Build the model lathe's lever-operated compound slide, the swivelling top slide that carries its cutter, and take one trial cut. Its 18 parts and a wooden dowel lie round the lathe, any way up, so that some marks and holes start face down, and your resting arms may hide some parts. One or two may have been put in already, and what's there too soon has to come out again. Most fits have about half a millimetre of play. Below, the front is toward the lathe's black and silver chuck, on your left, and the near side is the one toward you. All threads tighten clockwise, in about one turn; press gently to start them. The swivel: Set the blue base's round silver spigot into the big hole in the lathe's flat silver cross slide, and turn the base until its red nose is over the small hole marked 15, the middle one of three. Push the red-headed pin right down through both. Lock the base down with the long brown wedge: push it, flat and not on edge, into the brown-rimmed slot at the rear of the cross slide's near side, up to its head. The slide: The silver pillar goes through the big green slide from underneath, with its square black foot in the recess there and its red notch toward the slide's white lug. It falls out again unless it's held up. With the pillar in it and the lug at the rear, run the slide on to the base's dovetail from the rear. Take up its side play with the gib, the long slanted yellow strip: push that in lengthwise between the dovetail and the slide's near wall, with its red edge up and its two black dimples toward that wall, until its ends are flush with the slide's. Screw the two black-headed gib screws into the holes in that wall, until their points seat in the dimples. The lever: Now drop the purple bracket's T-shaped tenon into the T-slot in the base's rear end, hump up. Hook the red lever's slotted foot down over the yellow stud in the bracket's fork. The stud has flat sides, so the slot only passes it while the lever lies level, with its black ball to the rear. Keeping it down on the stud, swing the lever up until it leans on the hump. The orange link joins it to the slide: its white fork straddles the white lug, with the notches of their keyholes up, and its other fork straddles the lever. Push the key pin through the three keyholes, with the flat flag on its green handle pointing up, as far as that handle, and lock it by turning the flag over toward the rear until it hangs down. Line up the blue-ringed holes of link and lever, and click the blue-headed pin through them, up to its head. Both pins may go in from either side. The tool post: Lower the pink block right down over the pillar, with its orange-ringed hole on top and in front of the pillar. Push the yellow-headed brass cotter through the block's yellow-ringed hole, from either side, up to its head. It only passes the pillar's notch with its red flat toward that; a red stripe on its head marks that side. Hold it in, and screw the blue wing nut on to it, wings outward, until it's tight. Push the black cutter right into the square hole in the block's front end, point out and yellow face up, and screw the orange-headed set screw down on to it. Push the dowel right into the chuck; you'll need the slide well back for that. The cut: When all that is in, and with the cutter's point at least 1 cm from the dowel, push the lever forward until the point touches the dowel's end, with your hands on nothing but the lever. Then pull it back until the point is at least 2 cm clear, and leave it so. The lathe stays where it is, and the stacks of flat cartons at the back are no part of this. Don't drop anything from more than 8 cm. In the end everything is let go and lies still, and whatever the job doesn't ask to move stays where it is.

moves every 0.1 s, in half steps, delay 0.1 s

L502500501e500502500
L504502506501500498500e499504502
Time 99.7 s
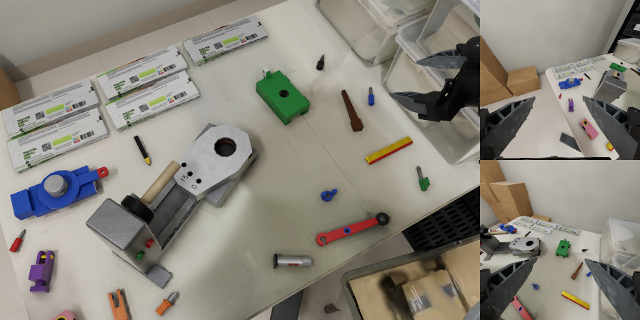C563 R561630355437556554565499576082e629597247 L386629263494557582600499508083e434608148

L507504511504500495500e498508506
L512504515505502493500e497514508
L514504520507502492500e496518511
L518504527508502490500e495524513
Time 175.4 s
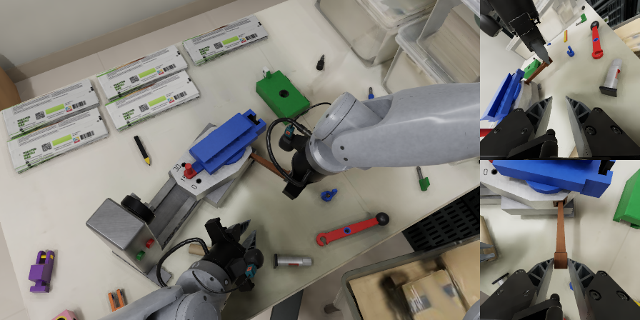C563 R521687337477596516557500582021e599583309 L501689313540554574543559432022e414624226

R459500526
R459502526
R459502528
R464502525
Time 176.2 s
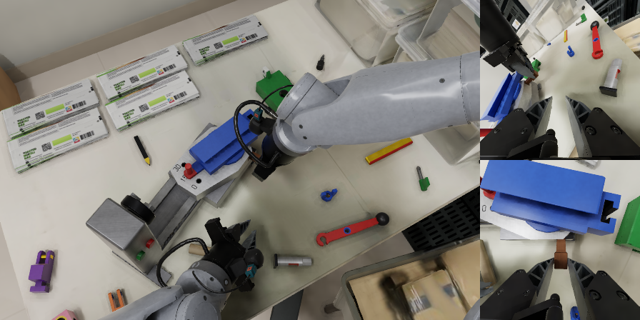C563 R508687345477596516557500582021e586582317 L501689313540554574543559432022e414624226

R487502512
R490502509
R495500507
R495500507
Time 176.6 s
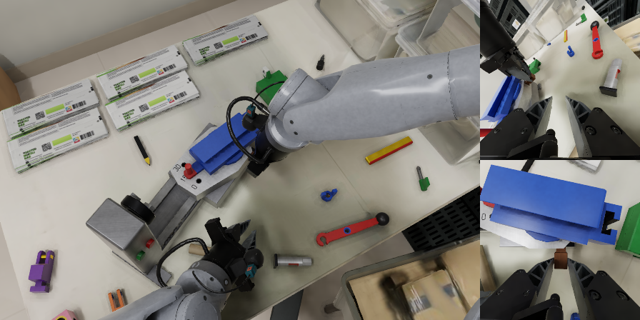C563 R505687347477596516557500582021e583583318 L501689313540554574543559432022e414624226

R493502508
R493500508
R493498508
R492496510
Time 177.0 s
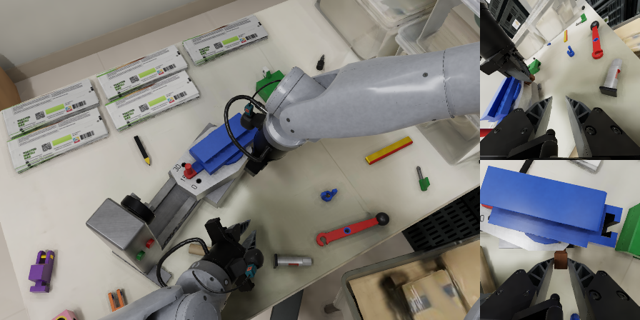C563 R504687347478596515557500582021e582583318 L501689313540554574543559432022e414624226

R493496508
R494496506
R494496506
R494498506
R495498507
R494496506
R494496506
R494496504
R496496505
R496498505
R494498504
R494496504
R495496507
R493496508
R491494507
R491494507
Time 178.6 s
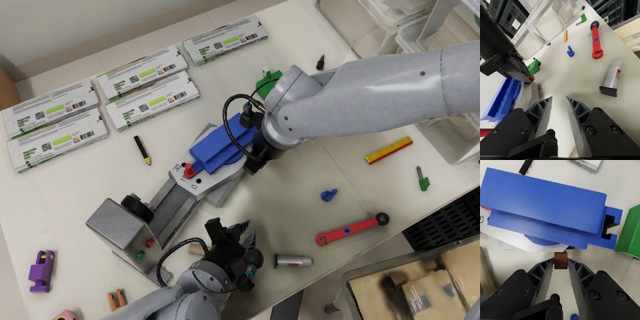C563 R504687348478597515557500582021e581583318 L501689313540554574543559432022e414624226

R493494508
R493494508
R493494508
R493494508
R493494508
R494494506
R494494506
R494494506
R494494506
R494494506
R494494506
R494494506
R496496505501500503514
R497498501501500503512
R497498501501500503509
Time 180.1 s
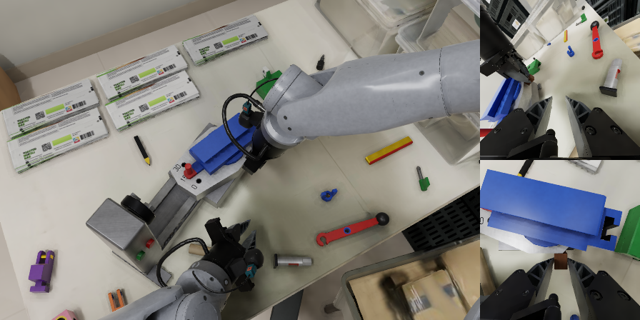C563 R503687348478596515557500582027e581582318 L501689313540554574543559432022e414624226

R505504498
R510486495
R514466490
R524460473502492507506
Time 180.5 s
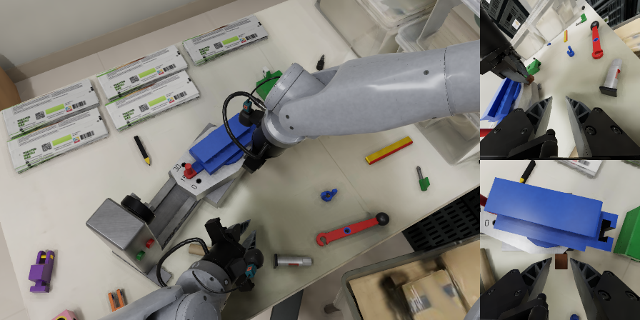C563 R504685348477596516557500582031e583582317 L501689313540554574543559432022e414624226

R533464454505484515505
R529484466501492509500
R530498462500492511500
R536502447503482516500
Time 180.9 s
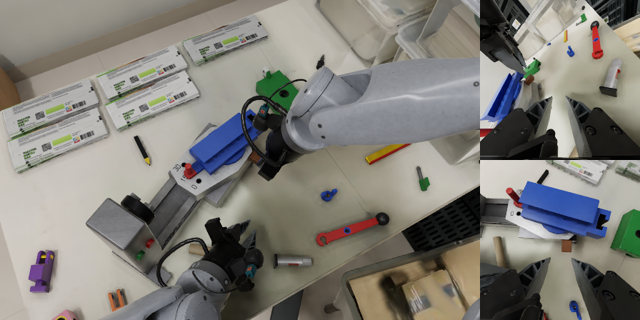C563 R508679342468593517549501587036e595581312 L501689313540554574543559432022e414624226

R537508447500486513500
R537508449502488513500
R536508440504482518500
R536510447499488515500
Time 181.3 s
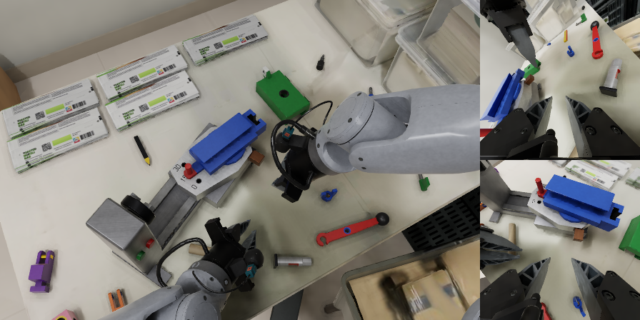C563 R513679332456589515536502593036e607585302 L501689313540554574543559432022e414624226

R535510449500490513500
R535510442503482516500
R532514445499488515500
R533514448499490515500
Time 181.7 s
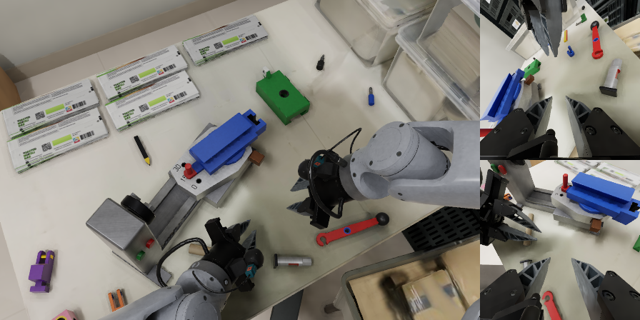C563 R519680322445583511525503597036e619590288 L501689313540554574543559432022e414624226

R537516437502482518500
R534516446500488513500
R532518450499490510500
R527514446502486513500
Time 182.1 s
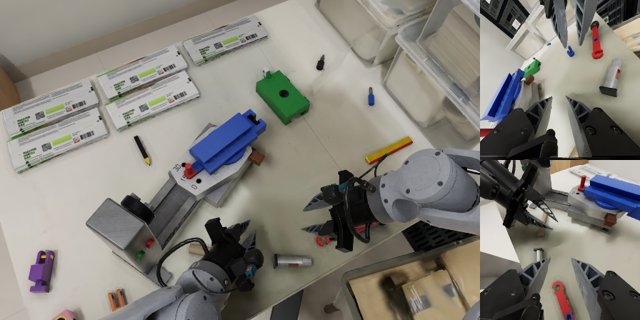C563 R525682312435576507513502599036e625594274 L501689313540554574543559432022e414624226

R530518449500488513500
R523516466498494506500
R516520474497496503500
R507520475499494504500
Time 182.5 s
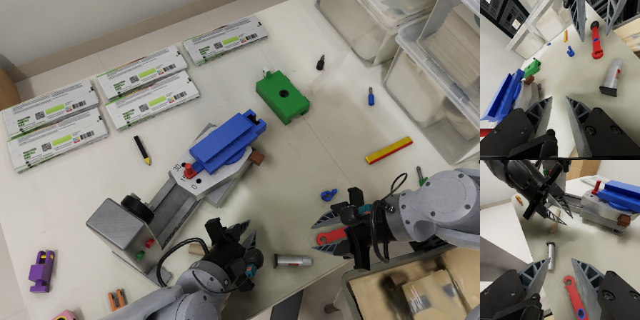C563 R529684305429570503505501600036e627594267 L501689313540554574543559432022e414624226

R509524475499496502500
R507518479499496502500
R507518481
R505516485497498501500
